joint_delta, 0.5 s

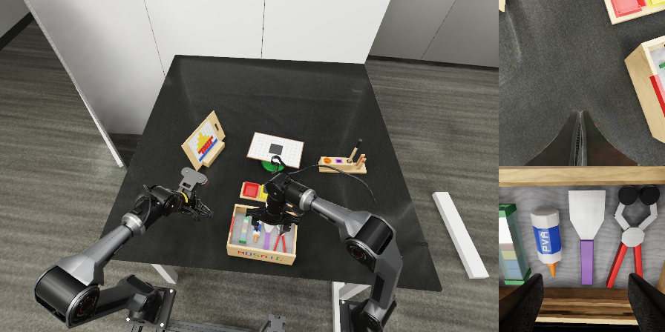R joints 53 110 -88 5 74 53, 229 -28 117, -15 6 -99, -10 -99 -4, 70. L joints -21 69 -47 2 43 -1, 266 206 190, 42 -19 -88, -41 -91 0, 0. Camera -137 33 999, 57 2 -82, 6 -100 2

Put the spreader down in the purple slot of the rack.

R505507500497501508501
